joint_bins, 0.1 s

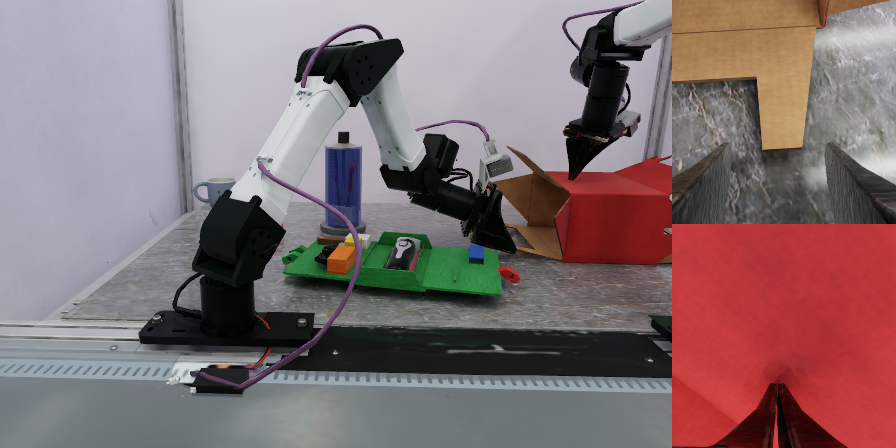R joints 2 116 106 -66 0 53, 423 -262 140, 24 1 -97, -75 -63 -19, 0. L joints -38 133 78 23 54 27, 339 -124 26, -11 -94 -31, -99 11 -1, 44. Camera -551 157 300, 96 4 -26, 4 -100 0

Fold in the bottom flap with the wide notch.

128 128 128 128 128 128 0 127 129 129 128 127 127 129
